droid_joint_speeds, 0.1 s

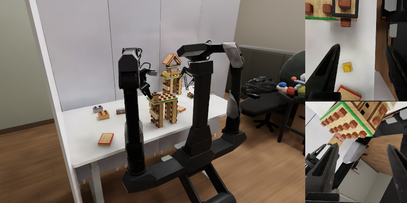R joints 30 94 -91 60 33 81, 222 -104 246, 2 67 -75, -70 -53 -49, 62. L joints -27 88 -90 76 -24 61, 180 170 231, -2 -47 -88, -100 1 1, 63. Camera -638 602 613, 79 -45 -41, -49 -87 0

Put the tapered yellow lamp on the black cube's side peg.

[0.12, 0.12, -0.19, 0.01, -0.09, -0.37, 0.36, 0.14, -0.16, 0.51, -0.09, 0.35, 0.04, 0.35]
